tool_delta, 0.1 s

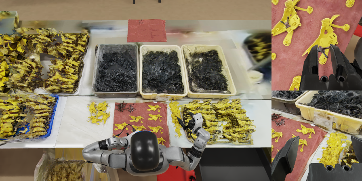R 295 958 365, -46 30 84, 89 8 46, 84. L -11 1103 246, 53 80 28, 48 0 -88, 19. Camera 1148, -1 87 50, 100 1 0

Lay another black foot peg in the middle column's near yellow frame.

R500500500500500500500 L500500501500500500494
